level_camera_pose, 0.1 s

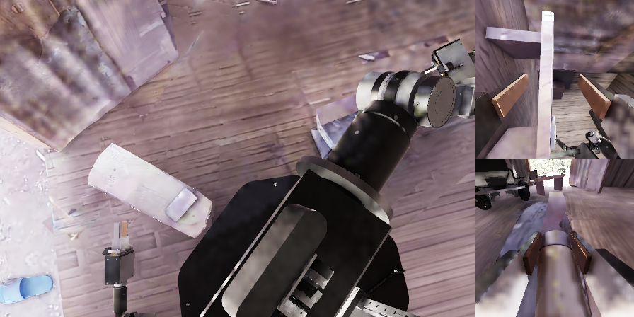R 596 1181 554, -86 41 -30, -33 1 94, 34. L -367 1226 87, -2 -13 99, -5 -99 -13, 62. Camera 1359, 0 97 24, 100 0 0
R649795388414541470467501594034 L408806272498487599495401487062

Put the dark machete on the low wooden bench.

R640789388413538468465500594000 L408806272498487599495401486063
